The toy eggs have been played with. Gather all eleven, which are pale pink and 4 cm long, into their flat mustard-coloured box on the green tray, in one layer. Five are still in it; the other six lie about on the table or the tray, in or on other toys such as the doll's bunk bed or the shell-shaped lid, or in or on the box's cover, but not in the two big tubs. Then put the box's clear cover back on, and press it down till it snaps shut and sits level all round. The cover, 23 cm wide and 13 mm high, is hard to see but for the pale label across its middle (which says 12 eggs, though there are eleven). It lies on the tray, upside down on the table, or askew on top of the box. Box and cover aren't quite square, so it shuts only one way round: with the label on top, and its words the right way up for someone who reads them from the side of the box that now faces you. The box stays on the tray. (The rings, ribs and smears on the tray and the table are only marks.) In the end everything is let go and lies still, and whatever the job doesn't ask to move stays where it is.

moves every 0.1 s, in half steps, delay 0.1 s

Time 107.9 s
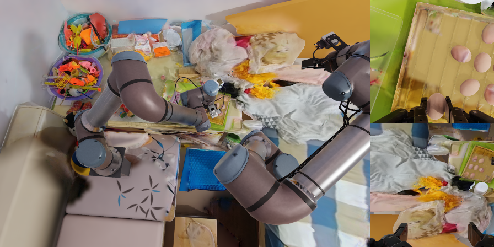C570 R633678375500589545400498504088 L537804379500600500600500494028

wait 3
L502518500
L508552499
L510568499
L510560499
L508544499
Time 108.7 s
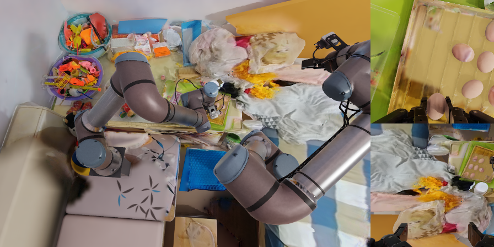C570 R633678375500589545400498504088 L538810379499600500600501494028

L504524500
L504512500
L502504500
hold
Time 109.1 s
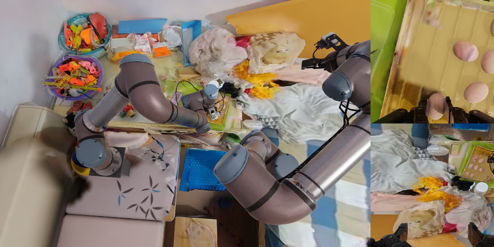C570 R633678375500589545400498504088 L538813378499600500600501494028

hold
hold
L500500500500500498518
L500500500500500500518
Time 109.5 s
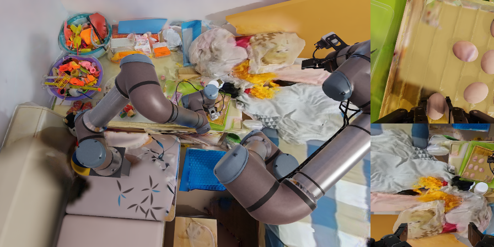C570 R633678375500589545400498504088 L538813379500600500600500494028

L500472500500500500518
L498444500500500500518
L476420502500500500518
L458400505
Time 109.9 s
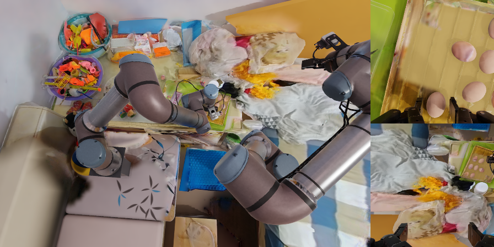C570 R633678375500589545400498504088 L539809378500600500600500494046

L438394506
L424392507
L438416506
L454442505
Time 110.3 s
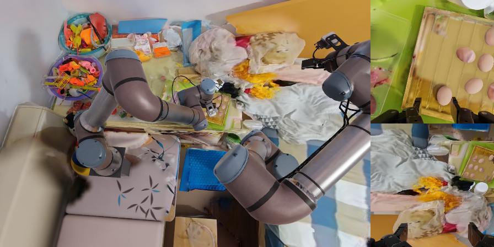C570 R633678375500589545400498504088 L532797379500600500600500494046

L472466502
L484482501
L492490501
L496494500
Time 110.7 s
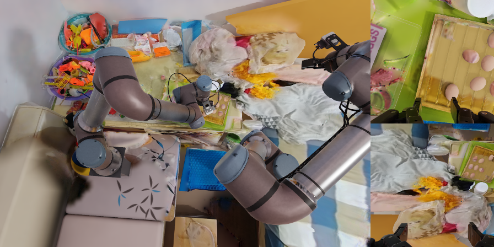C570 R633678375500589545400498504088 L528793379500600500600500494046

hold
hold
hold
L502504500
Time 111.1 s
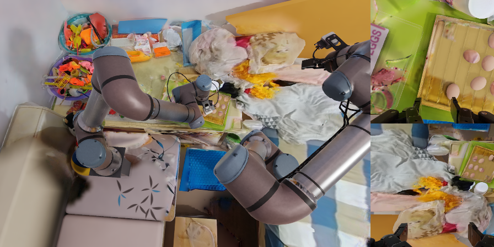C570 R633678375500589545400498504088 L528792379500600500600500494046

L502504500
L502504500
L502504500
hold
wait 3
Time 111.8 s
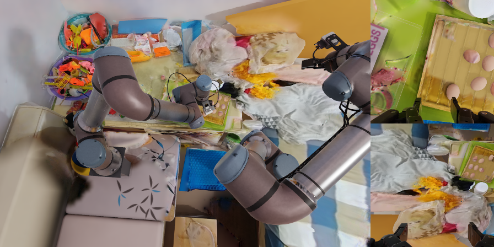C570 R633678375500589545400498504088 L528793379500600500600500494046

hold
L487502511500498500500
L449514542504490502500
L388530586512476501500
L307546630520462503500
L328540615518466503500
L263544633524456504500
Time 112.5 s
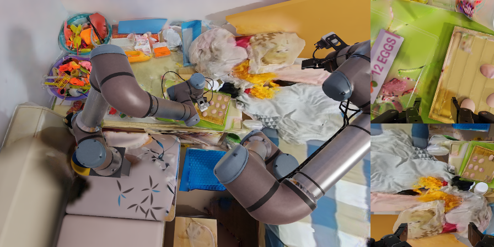C570 R633678375500589545400498504088 L514797390499600506600501504046

L316530597518466503500
L243534609525454506500
L297524579518464505500
L217526584527450508500
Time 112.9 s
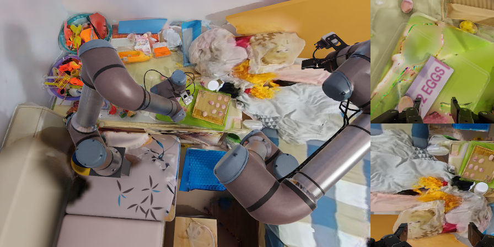C570 R633678375500589545400498504088 L488802404496599514598501521046

L276518560521460507500
L197514552527446510500
L264508533521458507500
L192500516527446510500
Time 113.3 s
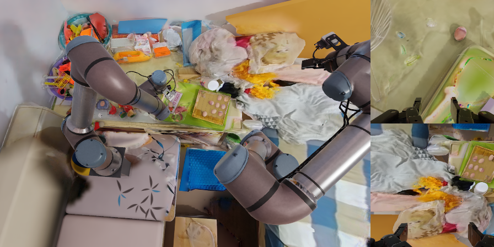C570 R633678375500589545400498504088 L457804411489597522592501539046

L262496505521460509500
L204488481525448512500
L274486478519460511500
L228476451523452512500
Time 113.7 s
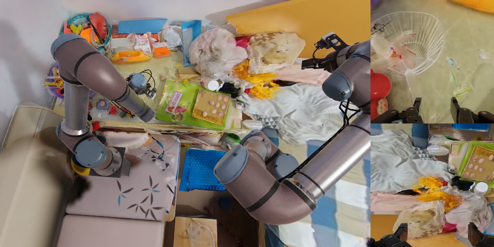C570 R633678375500589545400498504088 L425804412480594528583500556046

L294480457517462511500
L264470431521456513500
L259462413521454515500
L308466425517464511500
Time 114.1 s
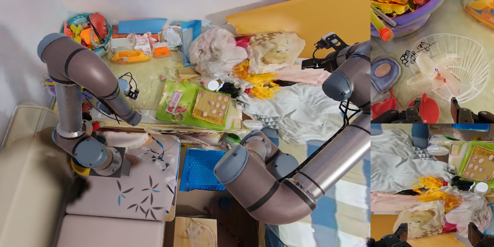C570 R633678375500589545400498504088 L398801406470590532571499570046

L324464422515466511500
L369470435511474507500
L410478452508482505500
L444486468504488504500
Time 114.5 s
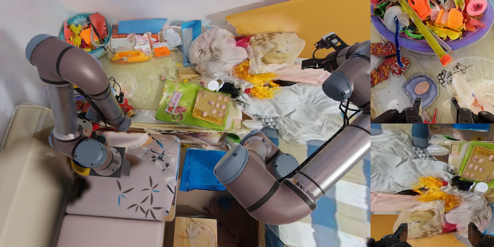C570 R633678375500589545400498504088 L378798397462587532562497579046

L469492482502494502500
L483494491
L492496495
L496498496
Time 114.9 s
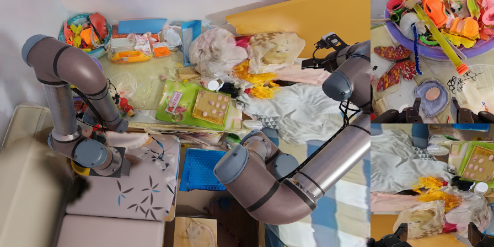C570 R633678375500589545400498504088 L374797395461586532559497580046

L498498498
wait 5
L498512504
L491538517
L480574529
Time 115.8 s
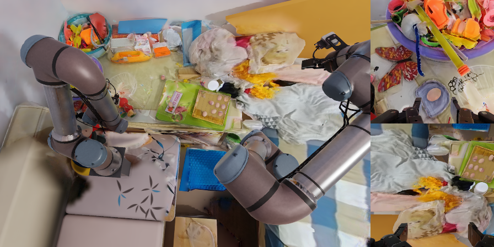C570 R633678375500589545400498504088 L374797395461586532559497580046

L467608536
L458626533
L460616523
L469586512
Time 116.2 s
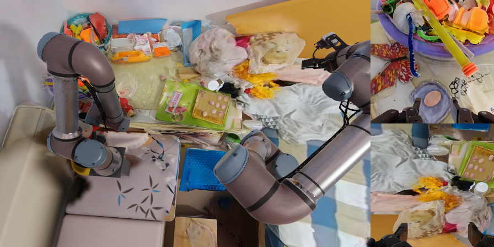C570 R633678375500589545400498504088 L370809399461586532559497580046

L480556505
L490530503
L496516502
L498508502
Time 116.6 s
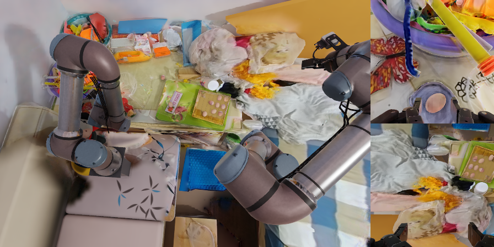C570 R633678375500589545400498504088 L368816400461586532559497580046

L500504500
hold
hold
hold
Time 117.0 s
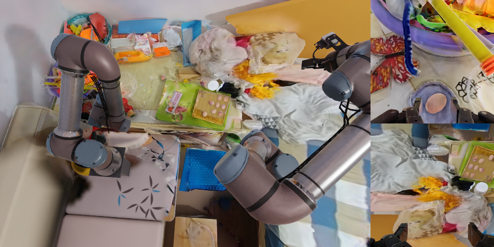C570 R633678375500589545400498504088 L368816400461586532559497580046

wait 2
L500502502
L498504502
L498504502
L496506502
L496506502
L496508502
L496508504
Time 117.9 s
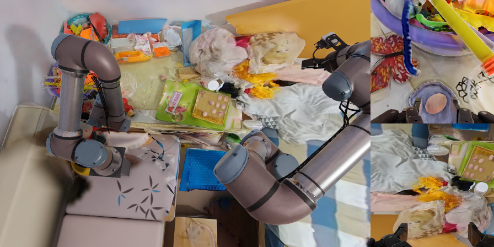C570 R633678375500589545400498504088 L367817400461586532559497580046

L496508504
L496508504
L496506504
L496506502
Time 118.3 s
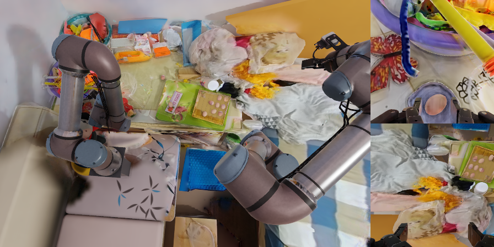C570 R633678375500589545400498504088 L367818401461586532559497580046

L496506502
L496506502
L496506502
L496506502
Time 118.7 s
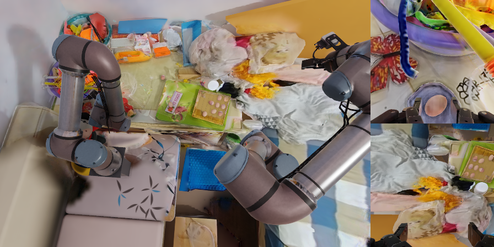C570 R633678375500589545400498504088 L367819401461586532559497580046

L496506502
L496508502
L496508504
L496508504
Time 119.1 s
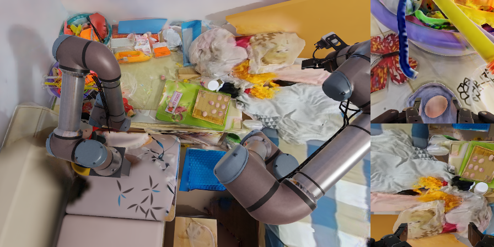C570 R633678375500589545400498504088 L366819401461586532559497580046

L496508504
L496508502
L496506502
L496506502
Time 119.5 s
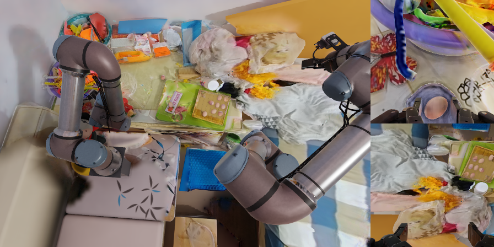C570 R633678375500589545400498504088 L366820402461586532559497580046

L496506502
L496506502
L496506502
L496504502
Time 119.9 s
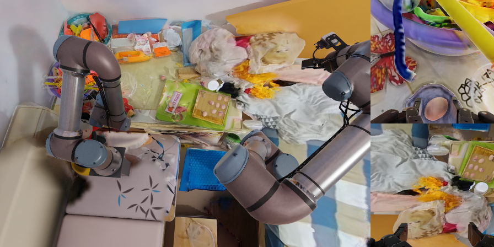C570 R633678375500589545400498504088 L365821402461586532559497580046

L498504502
hold
hold
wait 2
L500500500500500500460
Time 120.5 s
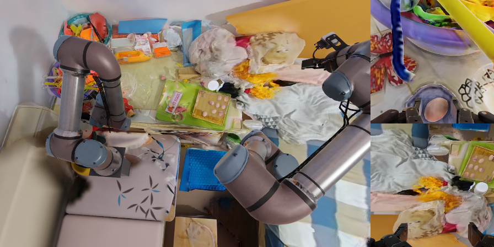C570 R633678375500589545400498504088 L365821402461586532559497580046

L500500500500500500460
L500498500500500500460
hold
L500498500500500500462
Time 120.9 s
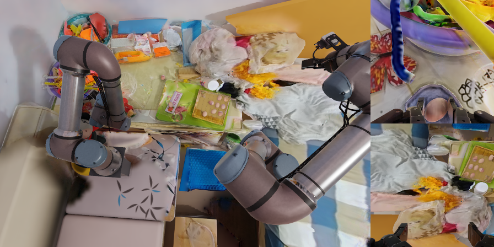C570 R633678375500589545400498504088 L365821402461586532559497580034

L500498500500500500466
L511474491500500500466
L521452482500500500466
L532430474
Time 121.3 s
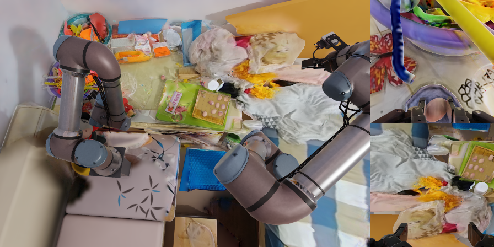C570 R633678375500589545400498504088 L366820402461586532559497580034

L538416467
L550392466
L560372468
L570356471
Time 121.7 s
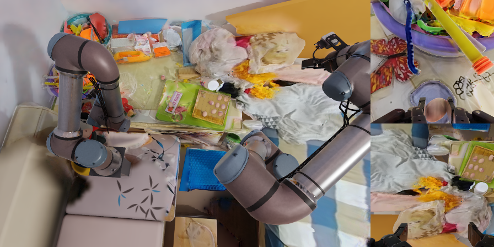C570 R633678375500589545400498504088 L371809398461586532559497580034

L574346471
L558380476
L539418483
L521454488
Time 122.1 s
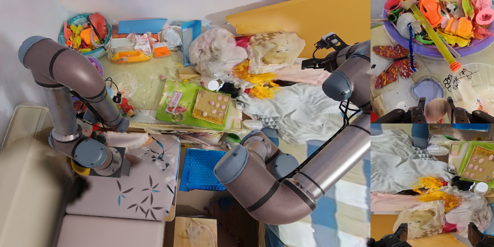C570 R633678375500589545400498504088 L379792395461586532559497580034

L510478493
L504490496
L502496498
hold
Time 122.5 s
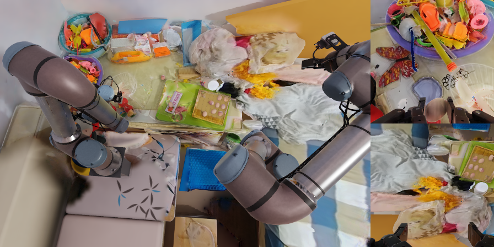C570 R633678375500589545400498504088 L380789395461586532559497580034

hold
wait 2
L511504507
L540510525498506498490
L588520552494512494490
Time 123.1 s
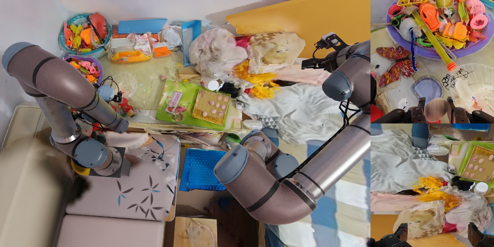C570 R633678375500589545400498504088 L381790395461586532560497580034

L648532580489520489490
L714542603485530485490
L685534585487526487490
L733538590483532485490
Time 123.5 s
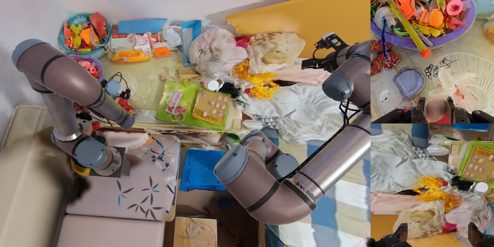C570 R633678375500589545400498504088 L399793405468589532566498575034

L781542586479536483490
L735534565483530487490
L789536560479536485490
L717526537483528489490
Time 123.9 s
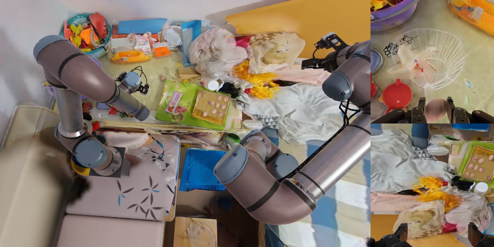C570 R633678375500589545400498504088 L429798414477593529576498565034

L775528526479534487490
L712520515483526489490
L775522498479532487490
L712516493483526491490
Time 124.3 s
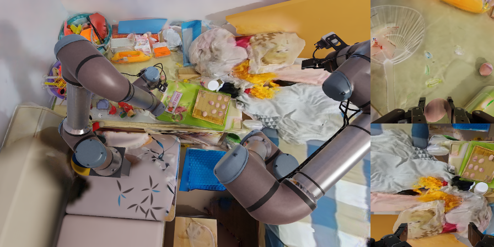C570 R633678375500589545400498504088 L458801418485596524583499556034

L771518473479532489490
L707512473483526493490
L757512450479532491490
L695508456483524493490
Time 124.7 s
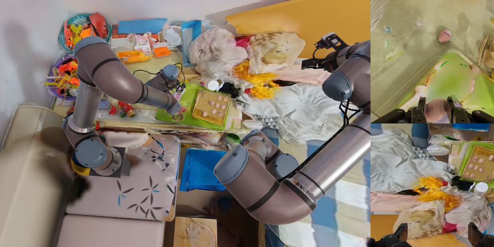C570 R633678375500589545400498504088 L486803415492598518589500545034

L738508431479530491490
L762504407477532492490
L713504421481526493490
L720500404479528493490
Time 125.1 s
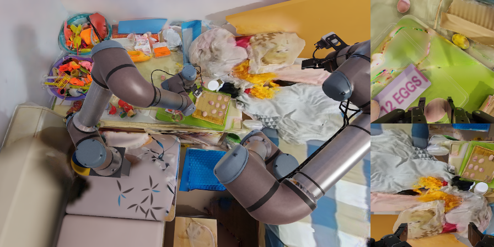C570 R633678375500589545400498504088 L515803407497599510594500534034

L703498397482526495490
L685496399482526495490
L646498413486520497490
L598498439490514499490
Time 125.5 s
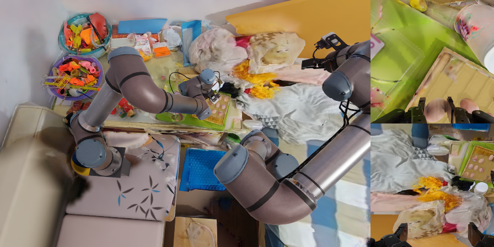C570 R633678375500589545400498504088 L536803397499600504597500525034

L557500462494508498490
L531500480
L515500491
L508500495
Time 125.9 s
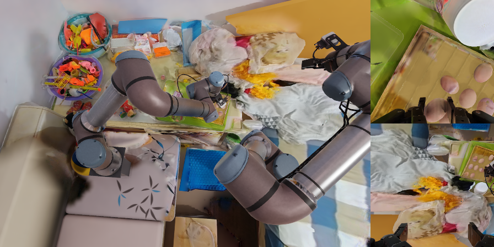C570 R633678375500589545400498504088 L545803391500600501598500521034

L504502498
hold
hold
hold
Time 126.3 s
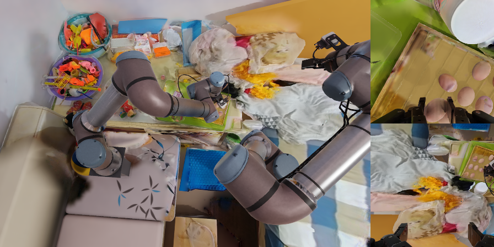C570 R633678375500589545400498504088 L546803391500600500598500520034

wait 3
L496516498
L492550495
L489566493
L487560493
L492544495
L494526496
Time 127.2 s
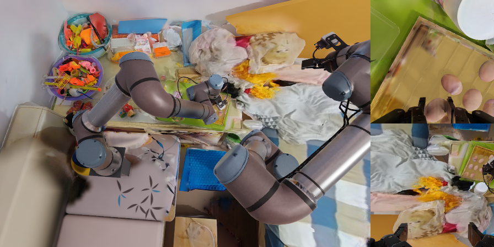C570 R633678375500589545400498504088 L545810390500600500598500520034

L496514496
L498506498
L498504498
hold
